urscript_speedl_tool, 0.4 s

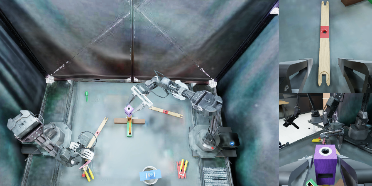R -20 993 379, -69 25 -68, -70 0 71, 36. L -263 1201 225, 30 75 59, 90 -1 -44, 47. Camera 1228, 3 90 43, 100 -3 0

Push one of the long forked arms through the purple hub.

speedl(in_tool([0.000, 0.000, 0.000, 0.00, 0.00, 0.00]), a=5) # right
rq_move(118) # right
speedl(in_tool([-0.008, 0.001, 0.023, 0.00, 0.00, 0.00]), a=5) # left
rq_move(65) # left
